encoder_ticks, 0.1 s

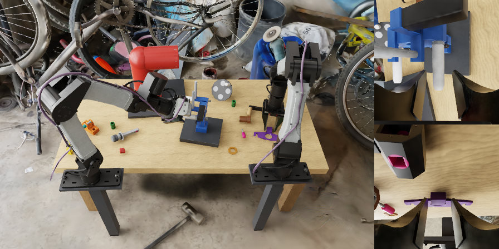R joints -8 118 64 -47 -1 7, 254 -360 417, -19 5 -98, -27 -96 1, 37. L joints -50 84 39 8 25 55, 214 4 549, 14 -82 -56, -85 19 -50, 41. Camera -578 26 1402, 66 -3 -75, -4 -100 0
1952,3395,2778,1515,2038,2130,37,1475,3008,2492,2134,2328,2670,41

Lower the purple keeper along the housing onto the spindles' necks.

1956,3396,2772,1537,2036,2133,36,1475,3008,2492,2134,2328,2670,41
